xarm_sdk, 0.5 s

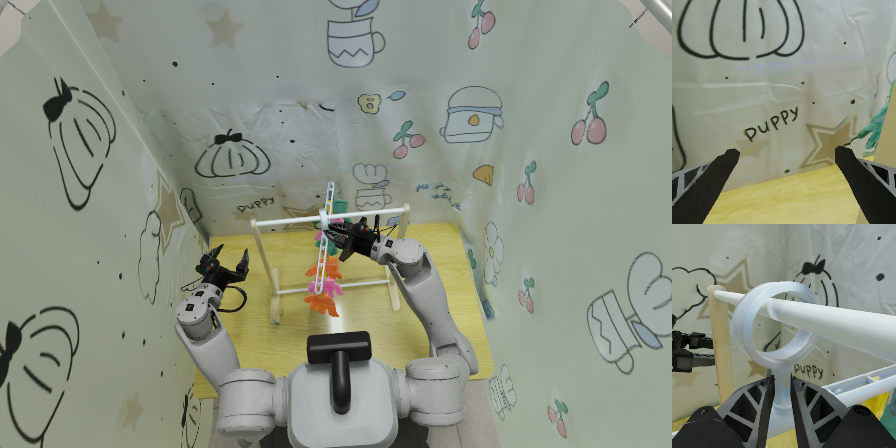R 467 20 392, 51 85 -11, 86 -51 -1, 13. L 466 304 304, 93 -25 -25, -26 -97 0, 82. Camera -139 -6 1365, 53 -1 -85, -6 -100 -3
right.set_servo_cartesian([466.6, 19.6, 392.3, -176.4, -83.7, 55.5])
right.set_gripper_position(130)
left.set_servo_cartesian([466.1, 303.7, 303.5, -179.8, -75.4, -15.2])
left.set_gripper_position(850)

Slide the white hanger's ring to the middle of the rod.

right.set_servo_cartesian([465.8, 4.2, 392.1, -179.0, -84.2, 58.1])
right.set_gripper_position(60)
